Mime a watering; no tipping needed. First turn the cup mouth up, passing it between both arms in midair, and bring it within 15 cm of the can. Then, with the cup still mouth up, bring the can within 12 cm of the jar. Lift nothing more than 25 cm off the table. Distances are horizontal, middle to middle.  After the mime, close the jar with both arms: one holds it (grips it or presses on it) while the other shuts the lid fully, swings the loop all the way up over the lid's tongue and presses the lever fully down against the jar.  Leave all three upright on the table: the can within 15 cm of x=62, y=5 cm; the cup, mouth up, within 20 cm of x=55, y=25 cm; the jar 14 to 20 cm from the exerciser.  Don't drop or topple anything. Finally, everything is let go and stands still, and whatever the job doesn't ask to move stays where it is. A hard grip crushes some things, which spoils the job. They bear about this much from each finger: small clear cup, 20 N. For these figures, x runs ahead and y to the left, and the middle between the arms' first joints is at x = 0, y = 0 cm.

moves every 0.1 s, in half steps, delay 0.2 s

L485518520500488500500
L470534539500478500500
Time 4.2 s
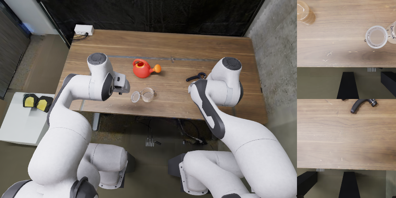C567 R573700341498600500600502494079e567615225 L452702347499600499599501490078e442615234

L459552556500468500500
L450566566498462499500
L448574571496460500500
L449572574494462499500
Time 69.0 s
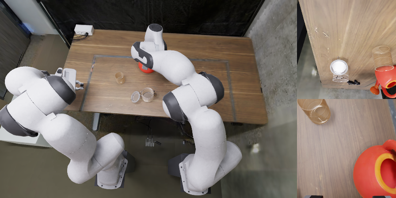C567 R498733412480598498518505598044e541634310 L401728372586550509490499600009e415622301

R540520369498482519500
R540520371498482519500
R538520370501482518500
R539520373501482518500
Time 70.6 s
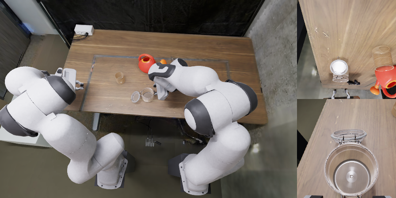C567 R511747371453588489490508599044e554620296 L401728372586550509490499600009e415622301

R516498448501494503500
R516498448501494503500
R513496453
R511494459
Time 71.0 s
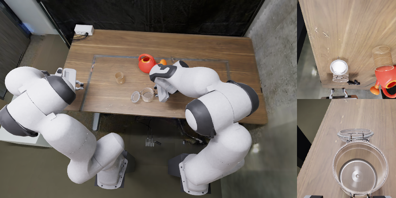C567 R511748368452587488488507599044e555619296 L401728372586550509490499600009e415622301

R511492463
R510492465
R509492469
R508494477
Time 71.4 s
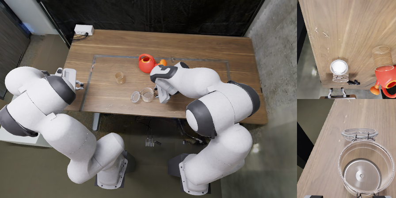C567 R512748366451586488487507599044e555619294 L401728372586550509490499600009e415622301

R505496487
R502500494
R501504498
R500506500
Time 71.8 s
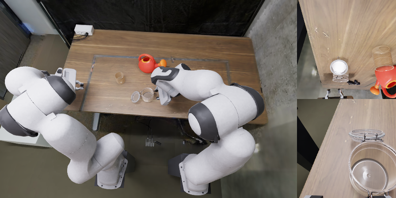C567 R513746363451586488487507599044e556617292 L401728372586550509490499600009e415622301

R500506500
R500506500
R500506500
R500506500
R500506500
R499504502
R499504502
R499504502
R499504502
R499504502
R499504502
R499504502
R499504502
R499504502
R499504502
R471514501
R446524499
R440526498
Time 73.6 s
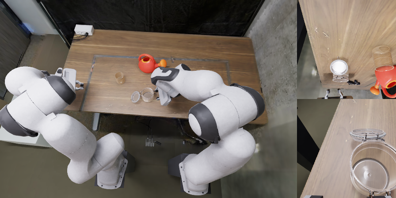C567 R512746363451587488487507599044e556617292 L401728372586550509490499600009e415622301

R438534502
R445536507
R451536512
R460530513
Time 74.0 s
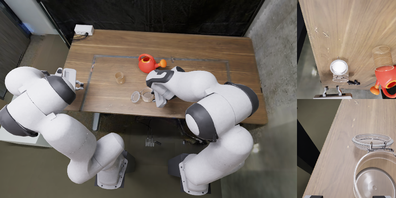C567 R505750361452587488487507599044e553619294 L401728372586550509490499600009e415622301

R470528513
R479526515
R483524514
R484524513
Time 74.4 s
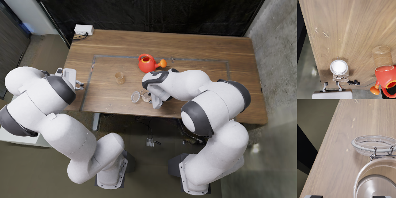C567 R501755361452587487487507599044e551621298 L401728372586550509490499600009e415622301

R484522513
R484522513
R484520513
R486514513
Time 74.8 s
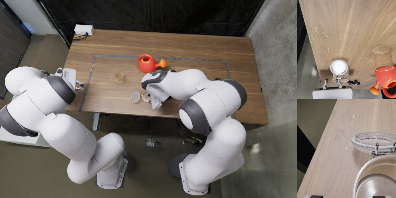C567 R501758361452587487487507599044e550623300 L401728372586550509490499600009e415622301

R487508514
R487504514
R488502512
R488502512
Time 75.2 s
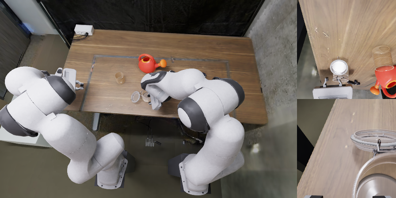C567 R500759361452587487487507599044e549624301 L401728372586550509490499600009e415622301

R488502512
R488502512
R488502512
R488502512
R489502511
R493502506
R497502503
hold
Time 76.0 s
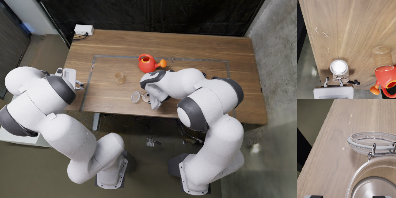C567 R499759362451587488487507599044e549625302 L401728372586550509490499600009e415622301

hold
R504498502
R504498500
R504498500
R504498500
R504498500
R504498500
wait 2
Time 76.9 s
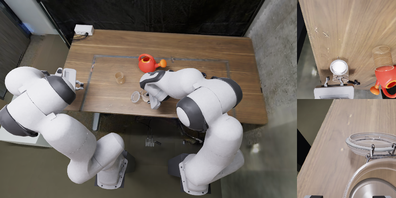C567 R499760362451587488487507599044e548625302 L401728372586550509490499600009e415622301

hold
hold
hold
R501498498500502500460
R501498498500502500460
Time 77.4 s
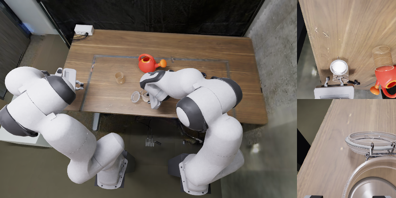C567 R499760362452587488487507599036e548625302 L401728372586550509490499600009e415622301

R501498498500500500473
R501498498500500500494
R501498498500500500494
R501498498500500500494
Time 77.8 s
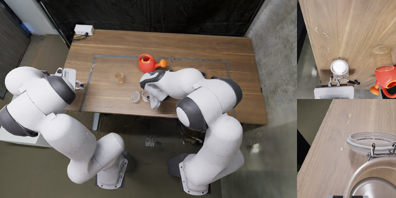C567 R499760362451587488487507599006e549625302 L401728372586550509490500600009e416622301

R503470499 L531506498
R503444497 L560512497
R505418498 L585518495
R505422493 L571514496
R531430487 L576514495
R558446481 L578514496
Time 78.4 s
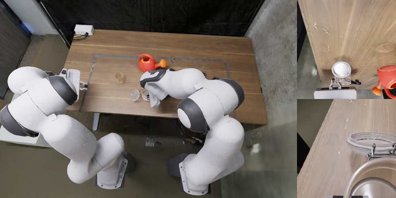C567 R498754365450586489488505599006e550623299 L410731371586550508491501600009e418621300

R580456480495498496494 L587516496
R570466480495498496494 L569512497
R575474482 L571514496
R582480481 L576514495
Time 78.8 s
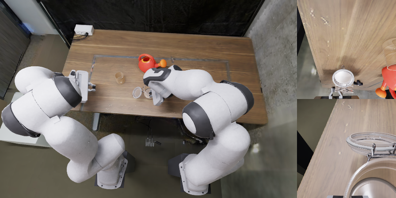C567 R505748365450586490488505599006e553619295 L421733370586550508490501600009e422619299

R593484481 L587518496
R575486482 L567512496
R578484481 L571514496
R580484482498494499495 L573514496
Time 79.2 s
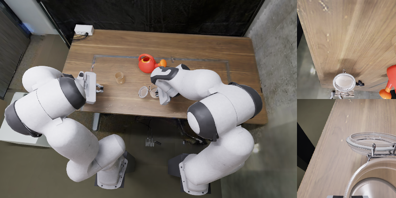C567 R516748365451586490489506599006e556618293 L433736369586550508490502599009e425618299

R588484481498494499495 L586516497506500501500
R573484481498494499495 L568512498
R550484480498494499495 L571512497
R525484478498494499495 L574514499506500502500
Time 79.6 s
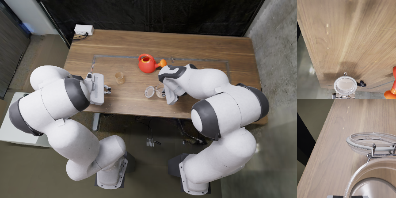C567 R526748365451586490489506599006e559617293 L444739368586550508490502599009e429617299

R509484478499494497495 L585516499506500501500
R507484479499494497495 L568512498506500501500
R507484479499494497495 L571512497506502501500
R507486479499494497495 L574512499506502501500
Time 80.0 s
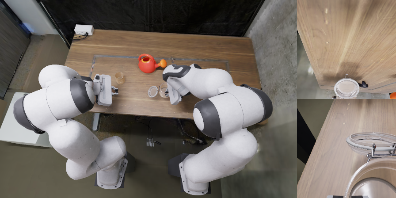C567 R528748365450586490489506599006e560617292 L455741368586550508489503599009e432617300

R507486479497494497495 L585516499506500501500
R507486479497494497495 L567512500506502501500
R507486479499494497495 L569520501506502502500
R507486479498494499495 L572528505506502501500
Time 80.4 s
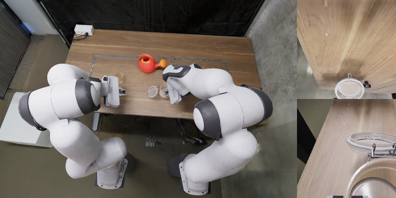C567 R528747365451586490489506599006e560617292 L466744367586550508489502599009e435617301

R507486479 L582536507506500501500
R507486479 L565534506
R506486481 L561552509
R508486482 L557566513
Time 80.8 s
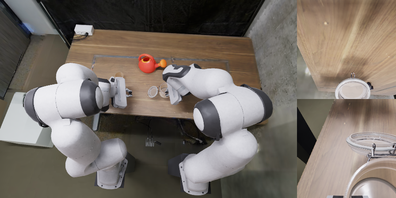C567 R528747365451586489489506599006e561617292 L476746366585551509489501599009e438617302

R507486483 L563582516
R508488486 L552570520504504495500
R508490486 L556576526504504495500
R508490486 L559580534504502495500
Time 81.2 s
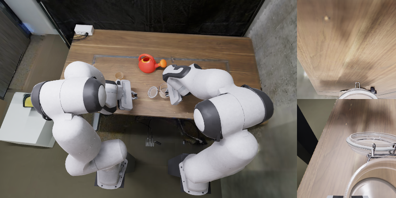C567 R528747364451586489488506599006e561616291 L483753364585552509489501599009e439620308

R507490488 L566586534
R507490488 L581576534
R507490488 L586562532
R507490488 L582546533
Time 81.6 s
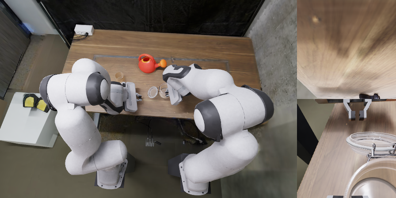C567 R528747364451586489488506599006e561616291 L490762365585551509489501599009e440626317

R507490488 L561532530
R507492490 L551524528
R505492493 L543518527
R502496496 L541518526
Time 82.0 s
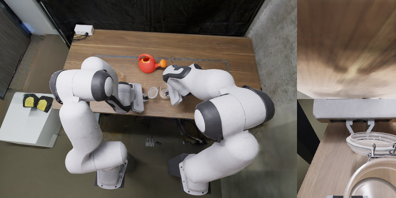C567 R529746363451586488486506599006e561616290 L500766366586551508490502599009e443630322

L542518524
L540518524
L538520523
L536520524
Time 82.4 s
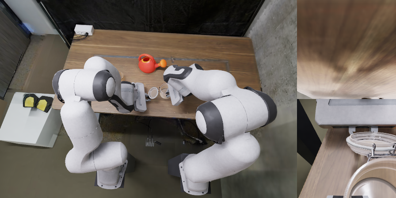C567 R529745363451586488486506599006e562615289 L504765367586551508490501599009e444631323

L534520523
L532520522
L526520522
L522518520
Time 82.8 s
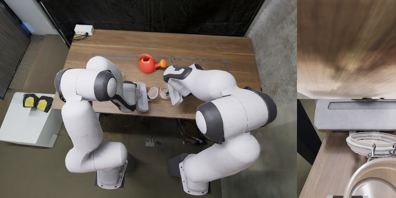C567 R529745363451586488486506599006e562615289 L507765367586551508490501599009e445631323

L517518520
L517518520
L517518520
L517518520
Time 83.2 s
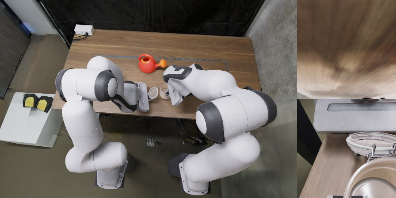C567 R529746362451586488486507599006e562615289 L507765367586551508490501599009e445632323

L517518520
L514518517
L510516513
L503510508
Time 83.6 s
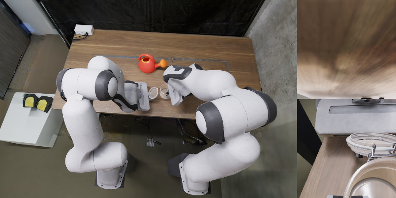C567 R529746362451586488486507599006e562615289 L509767369586550509490500599009e446633325

L498502504
L497498503
L496494500
L496494500
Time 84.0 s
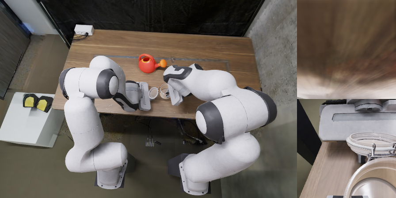C567 R529746362451586488486507599006e562615289 L510769370586550509490500599009e446635327

L494494499
L494494499
L494494499
L494494499
L494494499
L494494499
L496492498
L498492499
L499492497
L499492497
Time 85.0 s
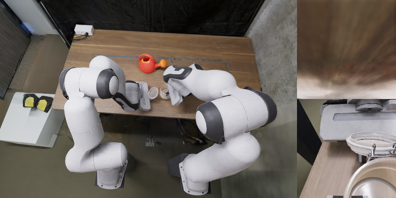C567 R529746362451586488486507599006e562615289 L509769370586550509489500599009e446634326

L499492497
L484466497500504500500
L471440496500506500500
L469436496500508500500
L460418487498506499500
L450408479496504498500
L454420474494504498500
L463408474494504498500
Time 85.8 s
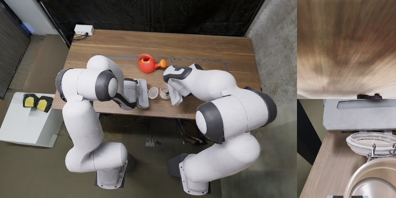C567 R529745363451586488487506599006e562615289 L504760373586551509491497600009e445629320

L472400473494504498500
L480414474494504498500
L496406474494504498500
L505402474494504499500
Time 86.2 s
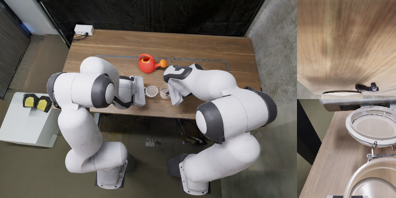C567 R529745363451586488487506599006e562615289 L501750373586550509491497600009e445622312

L507420473494504499500
L520420474493504501500
L533422473495504502500
L531438472495506502500
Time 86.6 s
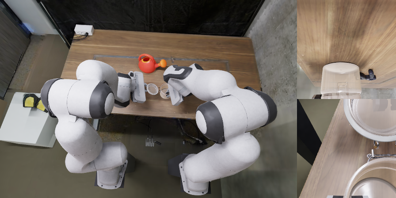C567 R529746363451586488486507599006e562615289 L503738373587549510490497599009e447617302

L546440474495506502500
L556444476495504502500
L546456478494502504500
L558464486494500504500
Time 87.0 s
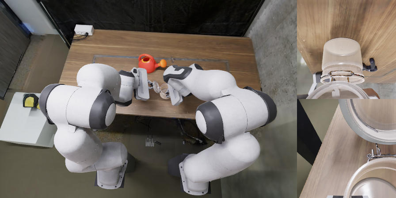C567 R529746363451586487486507599006e562615290 L510730373587549508492497600009e449614295

L570472495495498502500
L560480497
L540488498
L516496498
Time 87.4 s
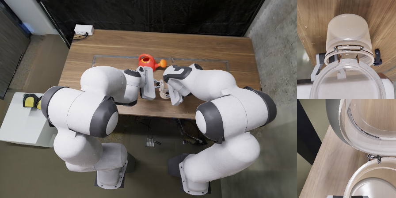C567 R529746363451586487486507599006e562615290 L520725371587549507493498600009e452613292

L475518498495498502513
L445536496495498502513
L431544493496498500507
R503510499 L435568490497500497511
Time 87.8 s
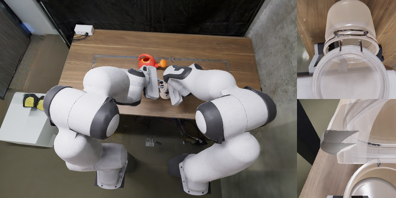C567 R529746363451586487486507599006e561615290 L520724372587549507492498600023e452613293

R503520499 L449586487499504493511
R502528501 L464592487499506491507
R501534503 L478600491498504488511
R500536504 L485602494498504488511
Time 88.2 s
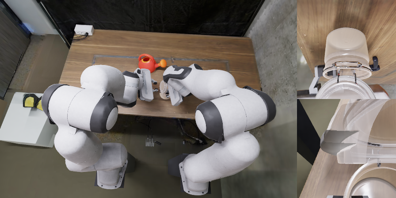C567 R529747362452586486486508599006e561616291 L512734371586550508491498600035e450615298

R499536506 L491596501499502487506
R498536506 L499596508499502487511
R495534507 L504592510499500487512
R493530506 L508586512500500489507
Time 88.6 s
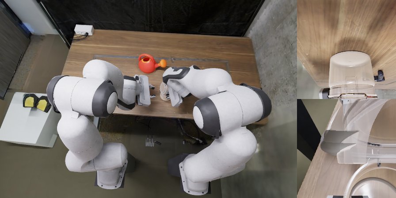C567 R530753362453587485486509599006e560618295 L510750369588547507492499600054e448623312

R493524506 L509566510500500489500
R493520506506502502495 L519550510501500492505
R495516507506502502495 L528534512501500492505
R496514505506502502495 L532526511501500494500
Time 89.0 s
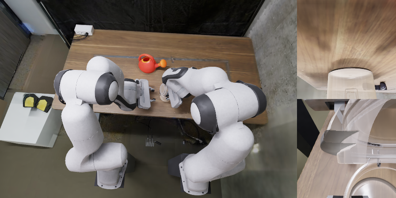C567 R530756362453587485486509599006e560620298 L511759369589545507492500600059e447629320

R496512505505502504495 L534520508
R496512505505502504495 L533518505
R496510505505502504495 L529518504
R496510505505502504495 L525518502
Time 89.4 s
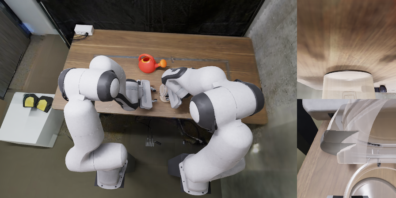C567 R530758362453587485486509599006e559621299 L514762370590544507492500600062e448632324

R496510505506502502495 L523518503
R496510505506502502495 L523520503
R496508505507502503495 L518516503
R496506505505502504495 L514514502503502499517
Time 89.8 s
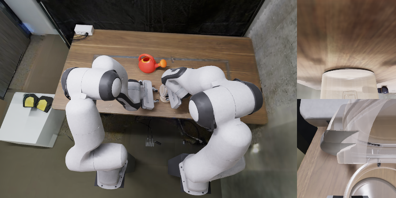C567 R530759362453587485486510599006e559621300 L517763371590543507492501600062e449634325

R497506503505502504495 L510510502503502499517
R497506503505502504495 L508508501503500499508
R497506503505502504495 L507506503
R497506503505502504495 L508506501
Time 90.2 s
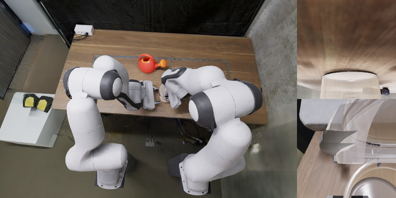C567 R530759362453587485486509599006e559621300 L518764371590543507492500600078e449635326

R497506503505502504495 L508506501
R497506503505502504495 L508506501
R499506502 L506506501
R499504502 L506506501
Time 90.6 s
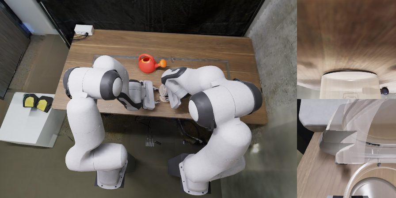C567 R529759362452587486486508599006e559621300 L518764371590543507492500600076e449635326

R500504500 L506506501
R500504500 L506506501
R500504500 L506506502
R500504500 L504504502
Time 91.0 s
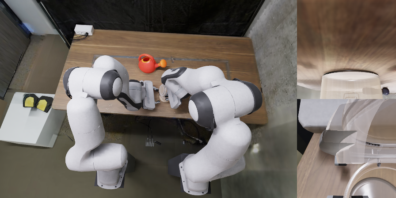C567 R529759362452587486486508599006e559621301 L518765371590543507492500600076e449635327

R500504500 L502504501
R502504501
R503504499
R503502499
